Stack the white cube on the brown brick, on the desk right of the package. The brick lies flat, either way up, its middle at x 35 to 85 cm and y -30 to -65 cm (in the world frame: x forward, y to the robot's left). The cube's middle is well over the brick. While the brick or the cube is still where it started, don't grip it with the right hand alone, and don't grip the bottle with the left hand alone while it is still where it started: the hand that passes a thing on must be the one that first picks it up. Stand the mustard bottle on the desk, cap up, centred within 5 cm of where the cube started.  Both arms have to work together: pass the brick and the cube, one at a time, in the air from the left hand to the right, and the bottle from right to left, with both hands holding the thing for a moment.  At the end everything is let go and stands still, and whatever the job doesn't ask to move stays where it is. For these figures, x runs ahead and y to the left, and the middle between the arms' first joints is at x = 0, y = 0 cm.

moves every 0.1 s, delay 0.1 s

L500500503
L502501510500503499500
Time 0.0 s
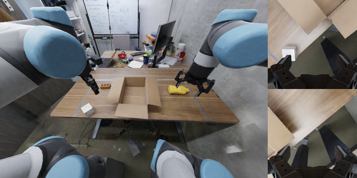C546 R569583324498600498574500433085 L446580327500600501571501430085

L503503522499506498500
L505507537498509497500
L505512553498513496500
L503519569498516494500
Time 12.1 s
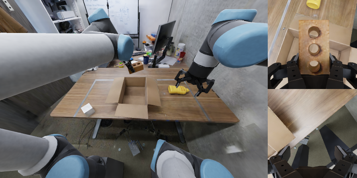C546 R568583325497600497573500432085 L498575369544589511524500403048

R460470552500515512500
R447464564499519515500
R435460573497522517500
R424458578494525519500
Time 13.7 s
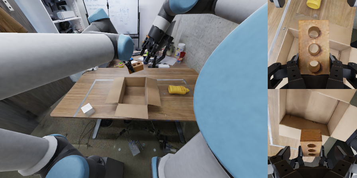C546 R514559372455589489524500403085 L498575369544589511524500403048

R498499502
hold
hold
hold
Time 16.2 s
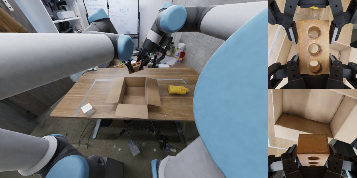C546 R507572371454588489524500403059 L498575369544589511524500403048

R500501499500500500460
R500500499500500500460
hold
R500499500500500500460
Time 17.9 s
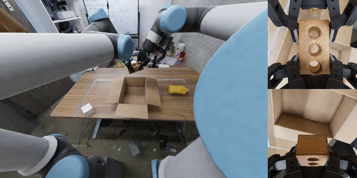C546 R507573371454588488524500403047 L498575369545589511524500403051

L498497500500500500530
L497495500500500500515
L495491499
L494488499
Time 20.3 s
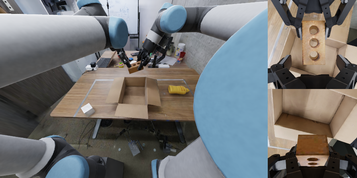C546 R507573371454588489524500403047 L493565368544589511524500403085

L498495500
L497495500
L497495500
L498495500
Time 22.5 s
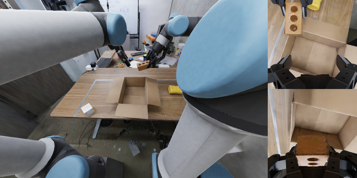C546 R526583393451586489519499402047 L492563368545589511524500403085

R593548565499506504490
R630570575499508506490
R603556556500506505490
R638578560500508507490
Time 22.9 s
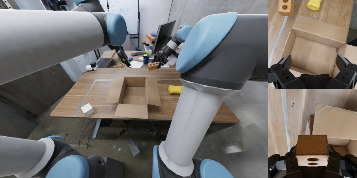C546 R551596411447584491514498401047 L492563368545589511524500403085

R608562543500507505490
R638582542500508507490
R607564529500507505490
R629580524501508506490
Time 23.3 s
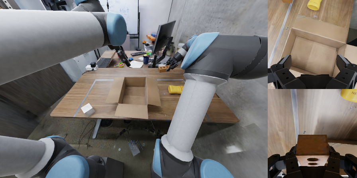C546 R580613423443582494508498400047 L492563368545589511524500403085

R598561515501506505490
R611572509501507506490
R608572503501507506490
R584557500501505504490
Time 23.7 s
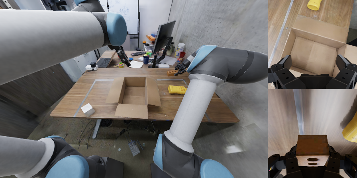C546 R606629428439579498502499400047 L492563368545589511524500403085

R568547498501504503490
R543530498501503502490
R527518498
R515510499
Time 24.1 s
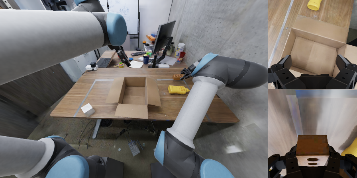C546 R623641428436577500499499400047 L492563368545589511524500403085

R509505500
R505503500
R504502500
R503501500
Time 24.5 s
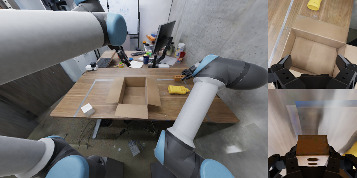C546 R626643428436577501498500400047 L492563368545589511524500403085

R502500500
hold
hold
hold
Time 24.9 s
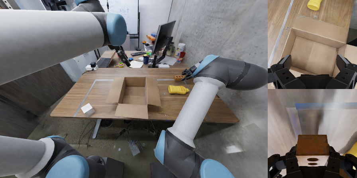C546 R626643428436577501498500400047 L492563368545589511524500403085

hold
L499501500
L495505502500502501500
L488511504500503502500
L479518507501506504500
L470526510501508505500
L460534511501511507500
L451541512501513508500
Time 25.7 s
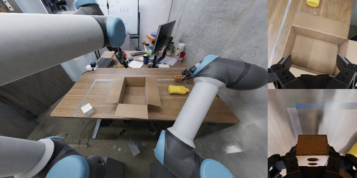C546 R627643428436577501498500400047 L488567369543590510519502402085

L442548512500515508500
L434553510500517509500
L427557508499519509500
L421561504498521508500
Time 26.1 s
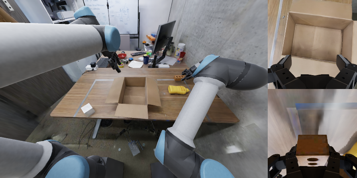C546 R627643428436577501498500400047 L475578372538592506507503400085

L416563499497523507500
L413565494496525506500
L411565488496526504500
L410565482495526502500
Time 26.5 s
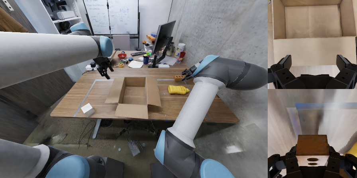C546 R626643428436577501498500400047 L456593373532595497488501401085

L411564476494526501500
L413563471494526499500
L416560466494526497500
L420558461494525495500
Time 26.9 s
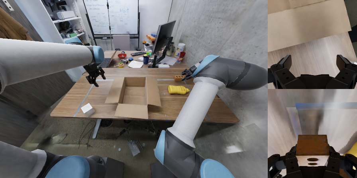C546 R626643428436577501498500400047 L435608368529595487466497406085

L425554458494524493500
L431550456494523492500
L437546456495521491500
L444541456495520490500
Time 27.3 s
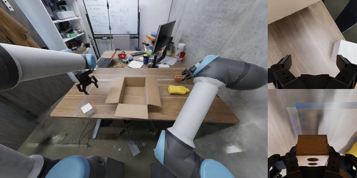C546 R626643428436577501498500400047 L417621359530592476447495415085

L451536458496517490500
L458531462497515490500
L466526466498512491500
L473520472498510493500
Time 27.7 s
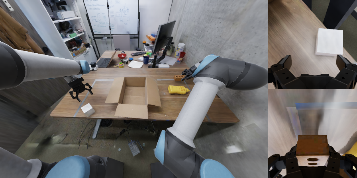C546 R626643428436577501498500400047 L405630349533589468435497424085

L481514479499507495500
L488509486499504497500
L492505492499502498500
L495503495
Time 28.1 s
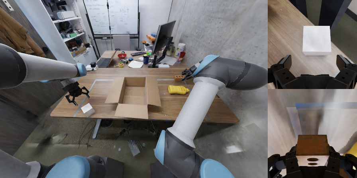C546 R626643428436577501498500400047 L400634344535587465430500429085

L497502497
L498501498
hold
hold
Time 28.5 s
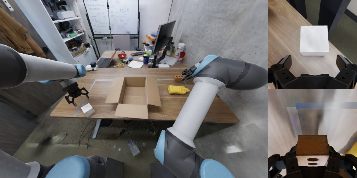C546 R626643428436577501498500400047 L399635343536586465429500429085

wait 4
R500504500 L503504499
R500507500 L505509496
R500510500 L508513493
R500511500 L509514492
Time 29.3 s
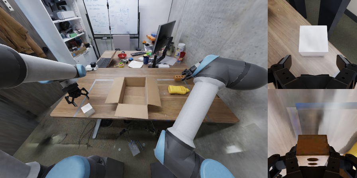C546 R626643428436577501498500400047 L399635342536586465430500429085

R500511500 L510517492
R500510500 L510518492
R500510500 L511519492
R500509500 L511521491
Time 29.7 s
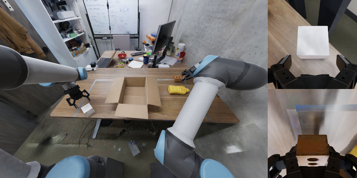C546 R626644428436577502498500400047 L400639340535587464429500429085

R500509500 L512521491
R500509500 L512522491
R500509500 L511519492
R499511500 L510516494500500499489
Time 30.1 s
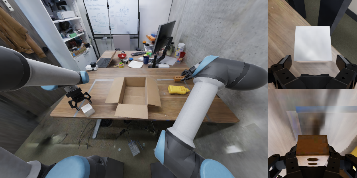C546 R627645428436577502498500400047 L402644338535587465429500429085

R499513500500500501490 L508513495500500499489
R499514499 L507509497500500499489
R499515499 L505506498
R500514499 L505503499
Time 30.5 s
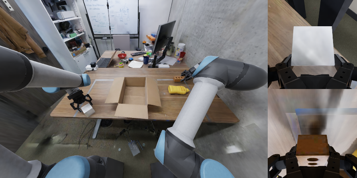C546 R626647428436577502498500400047 L404647337535587465429500429074

R500513500 L504502499
R500510500500500501517 L504501499500500500460
R500508500500500501517 L504501499500500500460
R500507500499500501517 L503501500500500500460
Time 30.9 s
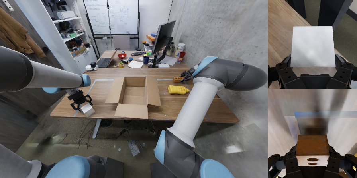C546 R626649428436576502498500400047 L404648337535587464429500429073

R500506499499500501517 L502500500500500500460
R501505499499500501517 L501500500500500500460
R501504500500500500507 L501500500500500500460
R501503500 L500500500500500500460
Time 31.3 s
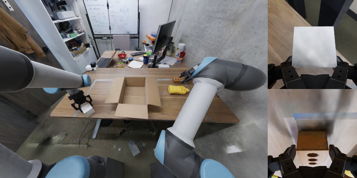C546 R626650428435576501498500400064 L405648337535587464429500429062

hold
hold
hold
hold
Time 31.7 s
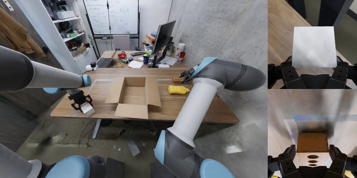C546 R626650428435576501498500400065 L405648337535587464429500429062

hold
hold
R500493500500500500520 L500494500
R500486500500500500520 L500488500
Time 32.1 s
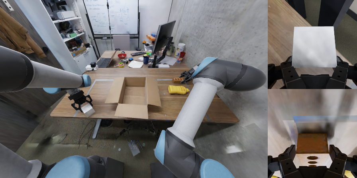C546 R626651428435576502498500400065 L405648337535587464429500429062

R500480500500500500520 L500482500
R500475500500500500520 L500477501
R500472501500500500513 L500475501
R501473501 L500476501
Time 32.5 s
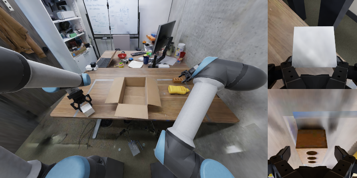C546 R626648427435576501498500400085 L405645336535586464429499429062

R501473501 L500475502
R501472501 L500475502
R501471501 L500474502
R501470501 L499473502
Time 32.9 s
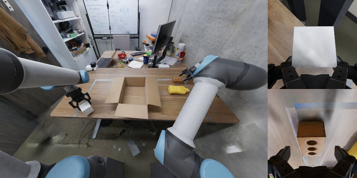C546 R626643427435576501498499400085 L405640336535586464429499429062

R501470501 L499473502
R501472502 L499475502
R501472502 L499475502
R501472501 L499475502
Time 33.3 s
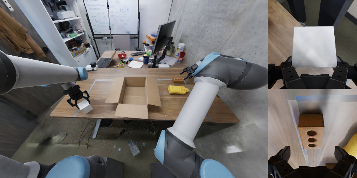C546 R626637427435576501498499400085 L405634336535586464429499429062

R500471501 L499474501
R500470501 L500473501
R500469501 L500472501
R500472501 L500475501
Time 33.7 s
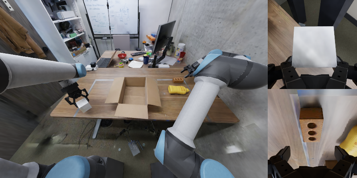C546 R626632427435576501498499400085 L405629336535586464429499429062

R500477501 L499481502
R500483501 L499487502
R500488501 L499491502
R500491501 L499494502
